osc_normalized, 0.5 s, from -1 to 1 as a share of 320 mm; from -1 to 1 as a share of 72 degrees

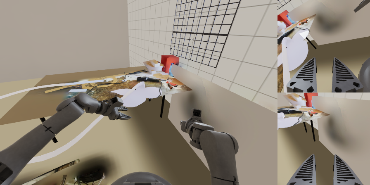R 403 -292 63, 75 -27 -60, -34 -94 -1, 61. L 466 100 90, 53 -55 -64, -84 -38 -37, 56. Base. Camera -119 26 599, 86 0 -50, 0 -100 1

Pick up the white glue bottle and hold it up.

[-0.062, -0.046, 0.029, -0.003, -0.005, -0.049, -0.03, -0.015, -0.072, 0.055, 0.040, -0.024, -0.131, 0.07, 0.000, 0.000, 0.000]
